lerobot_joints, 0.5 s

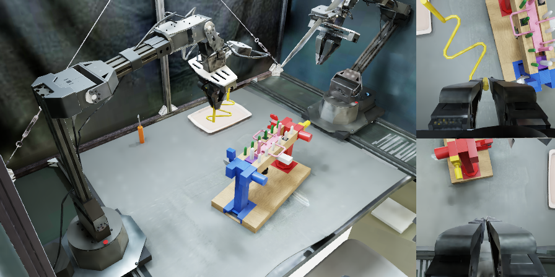R joints -2 -51 28 1 85 -1, -1 -289 303, -1 44 -90, 100 1 -1, 0. L joints 6 -2 -5 -2 84 8, 33 89 276, -1 -22 -98, -100 5 0, 6. Camera -573 586 755, 63 -49 -60, -62 -79 0
{"right_j1.pos": -1.6, "right_j2.pos": -50.8, "right_j3.pos": 28.2, "right_j4.pos": 1.1, "right_j5.pos": 85.1, "right_j6.pos": -0.7, "right_grip.pos": 0, "left_j1.pos": 5.8, "left_j2.pos": -2.4, "left_j3.pos": -4.7, "left_j4.pos": -2.3, "left_j5.pos": 84.4, "left_j6.pos": 7.9, "left_grip.pos": 10}

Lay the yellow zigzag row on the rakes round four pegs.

{"right_j1.pos": -0.9, "right_j2.pos": -50.4, "right_j3.pos": 28.1, "right_j4.pos": 0.5, "right_j5.pos": 84.8, "right_j6.pos": 0.2, "right_grip.pos": 0, "left_j1.pos": -1.7, "left_j2.pos": 1.3, "left_j3.pos": -12.0, "left_j4.pos": -4.5, "left_j5.pos": 86.9, "left_j6.pos": 15.2, "left_grip.pos": 0}
